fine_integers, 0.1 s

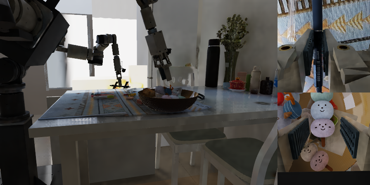R 548 -259 149, 34 3 -94, 9 -100 0, 36. L 420 268 52, 12 1 -99, -18 -98 -3, 9. Camera 273 -960 214, 22 96 -17, 98 -22 0
54847,-25892,14913,-30809,-1415,-5367,3645,42007,26820,5196,-31014,2832,-1829,916

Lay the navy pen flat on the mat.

54838,-25909,14886,-30812,-1415,-5365,3593,38277,26662,4904,-30975,2022,-2091,0
